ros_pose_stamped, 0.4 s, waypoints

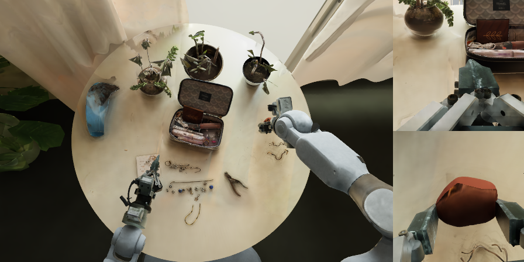R 593 -150 44, 21 7 -97, 29 -96 0, 57. L 416 225 98, 95 -12 -27, -13 -99 -1, 0. Camera 269 71 1353, 20 3 -98, 15 -99 0
right_pose: {position: {x: 0.5935, y: -0.1501, z: 0.0442}, orientation: {x: -0.983, y: -0.148, z: -0.112, w: 0.019}}
right_gripper: {position: 0.0573}
left_pose: {position: {x: 0.4164, y: 0.2253, z: 0.0977}, orientation: {x: 0.796, y: -0.052, z: 0.602, w: 0.035}}
left_gripper: {position: 0.0000}

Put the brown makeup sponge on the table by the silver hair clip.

right_pose: {position: {x: 0.6000, y: -0.1862, z: 0.0350}, orientation: {x: -0.970, y: -0.214, z: -0.113, w: 0.029}}
right_gripper: {position: 0.0504}
left_pose: {position: {x: 0.4164, y: 0.2253, z: 0.0976}, orientation: {x: 0.796, y: -0.053, z: 0.602, w: 0.035}}
